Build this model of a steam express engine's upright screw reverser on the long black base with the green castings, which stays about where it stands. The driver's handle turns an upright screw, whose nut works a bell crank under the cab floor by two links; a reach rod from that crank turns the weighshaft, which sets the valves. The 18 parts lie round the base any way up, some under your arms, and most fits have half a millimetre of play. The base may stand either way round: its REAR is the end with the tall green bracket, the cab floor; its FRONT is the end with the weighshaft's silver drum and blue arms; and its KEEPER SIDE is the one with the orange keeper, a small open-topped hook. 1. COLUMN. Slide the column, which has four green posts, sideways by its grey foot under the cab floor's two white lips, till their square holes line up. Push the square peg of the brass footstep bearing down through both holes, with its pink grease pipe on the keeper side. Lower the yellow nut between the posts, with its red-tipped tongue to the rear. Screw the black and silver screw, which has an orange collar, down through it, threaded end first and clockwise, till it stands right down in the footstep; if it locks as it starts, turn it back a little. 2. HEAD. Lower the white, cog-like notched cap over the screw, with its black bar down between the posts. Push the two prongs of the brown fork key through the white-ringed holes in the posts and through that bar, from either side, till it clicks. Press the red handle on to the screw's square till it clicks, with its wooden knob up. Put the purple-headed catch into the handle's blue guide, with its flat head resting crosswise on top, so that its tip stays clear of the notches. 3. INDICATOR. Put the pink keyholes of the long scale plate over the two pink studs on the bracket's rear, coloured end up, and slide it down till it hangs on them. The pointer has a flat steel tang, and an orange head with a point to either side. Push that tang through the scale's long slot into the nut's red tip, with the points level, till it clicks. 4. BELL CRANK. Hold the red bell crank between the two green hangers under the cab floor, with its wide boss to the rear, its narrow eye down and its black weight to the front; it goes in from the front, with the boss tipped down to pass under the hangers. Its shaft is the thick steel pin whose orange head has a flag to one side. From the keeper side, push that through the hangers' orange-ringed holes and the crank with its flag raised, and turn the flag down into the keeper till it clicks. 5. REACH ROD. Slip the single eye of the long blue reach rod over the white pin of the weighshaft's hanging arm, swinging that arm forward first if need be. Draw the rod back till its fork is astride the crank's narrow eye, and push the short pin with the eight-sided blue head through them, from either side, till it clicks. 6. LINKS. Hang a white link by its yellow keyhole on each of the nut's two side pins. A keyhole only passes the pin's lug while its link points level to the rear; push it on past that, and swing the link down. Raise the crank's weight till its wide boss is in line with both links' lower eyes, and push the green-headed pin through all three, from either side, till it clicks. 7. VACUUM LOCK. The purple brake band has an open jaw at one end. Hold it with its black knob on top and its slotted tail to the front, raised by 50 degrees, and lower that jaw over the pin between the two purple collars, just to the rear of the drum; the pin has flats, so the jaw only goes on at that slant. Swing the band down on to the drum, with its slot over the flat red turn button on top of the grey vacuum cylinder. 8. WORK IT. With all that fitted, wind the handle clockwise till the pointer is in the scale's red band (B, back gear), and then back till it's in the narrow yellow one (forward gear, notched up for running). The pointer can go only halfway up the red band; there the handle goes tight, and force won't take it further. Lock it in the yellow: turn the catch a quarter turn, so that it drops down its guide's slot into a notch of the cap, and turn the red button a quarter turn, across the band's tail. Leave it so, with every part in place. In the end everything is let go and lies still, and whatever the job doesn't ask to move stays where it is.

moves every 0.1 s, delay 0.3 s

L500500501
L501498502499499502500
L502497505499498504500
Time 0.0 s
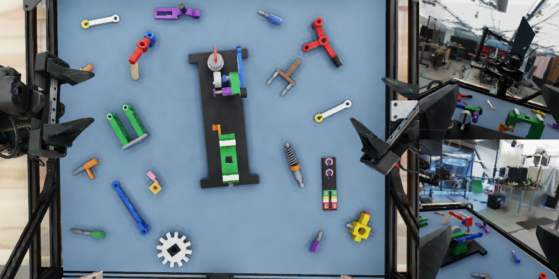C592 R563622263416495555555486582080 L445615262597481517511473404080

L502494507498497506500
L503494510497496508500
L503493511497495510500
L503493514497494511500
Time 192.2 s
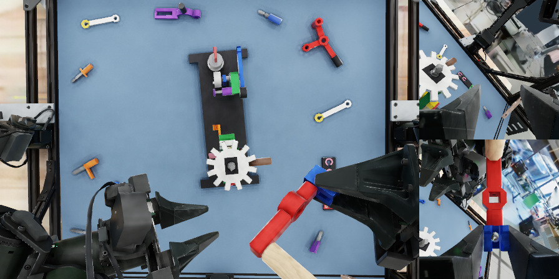C592 R521566235405529510484426565020 L497595215592534518537431438038

L478501501532506512500
L479500501530506512500
L481498501527506511500
L484497503524506509500
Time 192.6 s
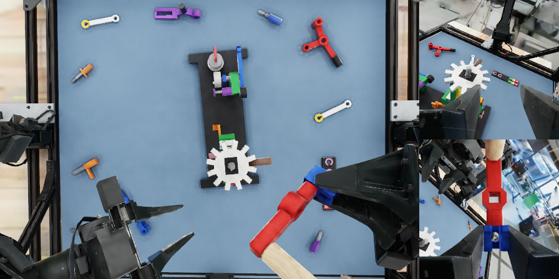C592 R521566235405529510484426565020 L487599215585542531540484410038

L487497502520505508500
L490496501516504506500
L492496501511502504500
L495498501507502503500
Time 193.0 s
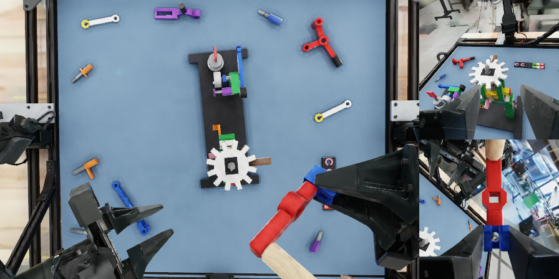C592 R521566235405529510484426565020 L480598215582542539532523408038

L498499501503501501500
hold
hold
hold
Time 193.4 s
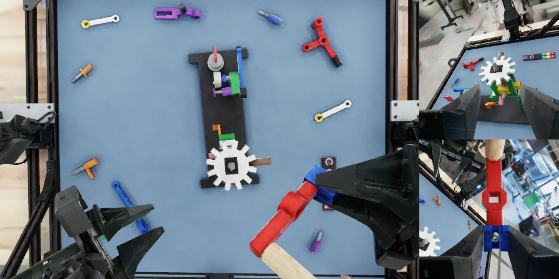C592 R521566235405529510484426565020 L477598216581541542527537411038

hold
R497506499499499497490
R487522498495498490490
R477546497489497479490
R474564498481498470490
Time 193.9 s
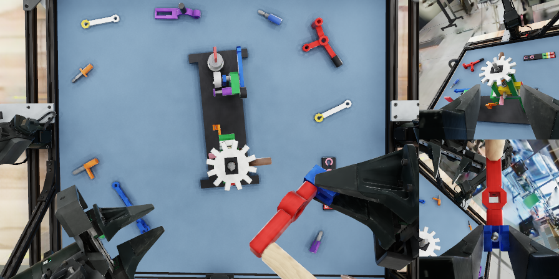C592 R521567235405529510484426565020 L477598216581541542527538411038

R478573501476501465490
R486572503473504463490
R494563504473508465490
R500547503476508472490
